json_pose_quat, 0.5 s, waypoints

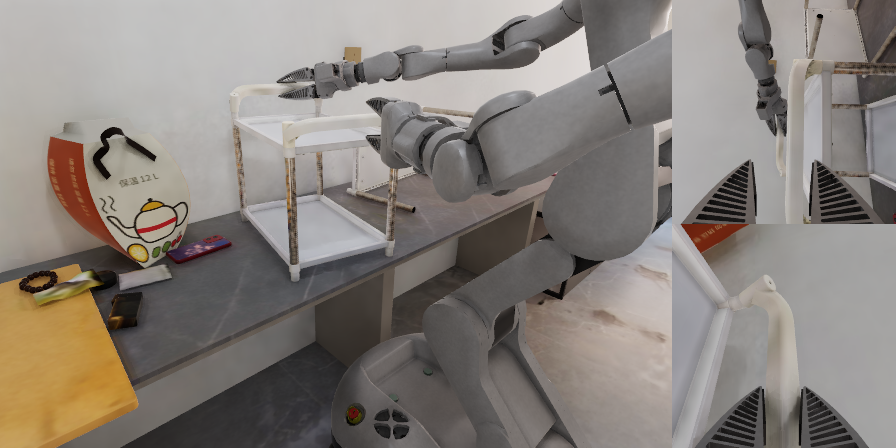R 813 72 410, 81 55 -20, 29 -8 95, 34. L 258 234 391, 92 -40 2, 1 -3 -100, 54. Camera -281 782 503, 70 -59 -39, -65 -76 0
{"right": {"position": [0.813, 0.072, 0.410], "rotation": [0.231, 0.438, 0.637, 0.591], "gripper": 0.034}, "left": {"position": [0.258, 0.234, 0.391], "rotation": [0.384, -0.389, 0.582, -0.602], "gripper": 0.054}}

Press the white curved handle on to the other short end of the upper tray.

{"right": {"position": [0.817, 0.072, 0.407], "rotation": [0.231, 0.439, 0.637, 0.590], "gripper": 0.000}, "left": {"gripper": 0.055}}
